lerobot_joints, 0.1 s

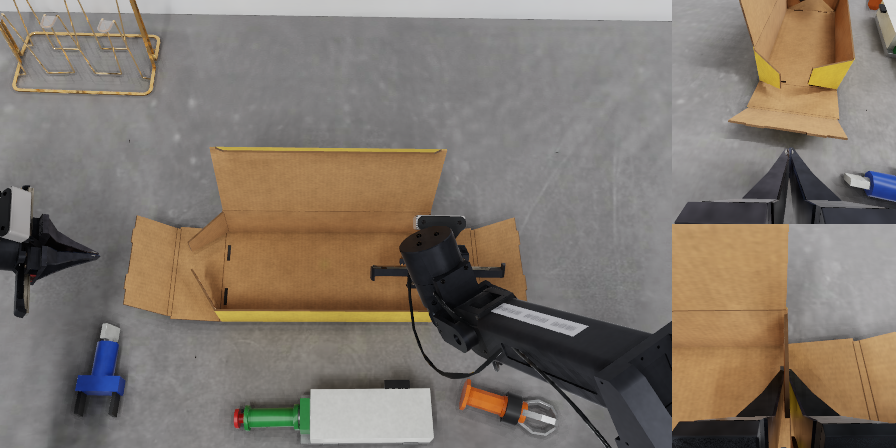R joints 32 99 44 8 22 24, 378 -141 34, 71 1 -70, 0 -100 -2, 3. L joints 25 113 79 -73 53 115, 338 308 94, 15 -80 -58, -98 -17 -2, 0. Camera 1 -3 853, 45 -1 -89, 1 -100 1
{"right_j1.pos": 31.7, "right_j2.pos": 98.8, "right_j3.pos": 44.3, "right_j4.pos": 7.6, "right_j5.pos": 22.3, "right_j6.pos": 23.8, "right_grip.pos": 3, "left_j1.pos": 24.9, "left_j2.pos": 113.4, "left_j3.pos": 79.0, "left_j4.pos": -73.3, "left_j5.pos": 52.5, "left_j6.pos": 115.1, "left_grip.pos": 0}

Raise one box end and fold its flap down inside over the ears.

{"right_j1.pos": 31.7, "right_j2.pos": 98.8, "right_j3.pos": 44.3, "right_j4.pos": 7.6, "right_j5.pos": 22.3, "right_j6.pos": 23.8, "right_grip.pos": 0, "left_j1.pos": 24.9, "left_j2.pos": 113.7, "left_j3.pos": 78.8, "left_j4.pos": -72.9, "left_j5.pos": 52.6, "left_j6.pos": 115.1, "left_grip.pos": 0}
